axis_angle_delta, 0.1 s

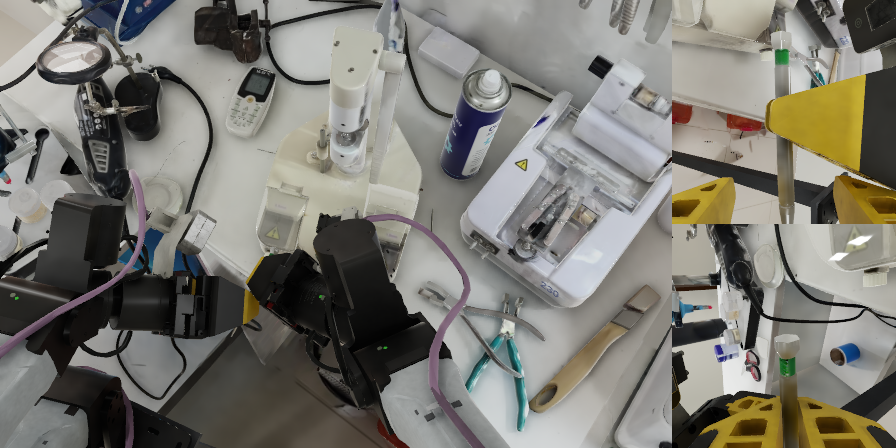R 214 117 131, 12 81 -58, -1 -58 -81, 7. L 175 128 133, 43 -74 -52, 0 -58 82, 50. Camera 46 -47 831, 35 15 -92, 41 -91 0

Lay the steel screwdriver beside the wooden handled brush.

right position: -0.1 0.0 -0.1; rotation: -0.19 -0.14 0.97 0.7; gripper: 0.0
left position: 0.0 0.0 0.0; rotation: -0.02 1.00 0.09 0.1; gripper: 5.6
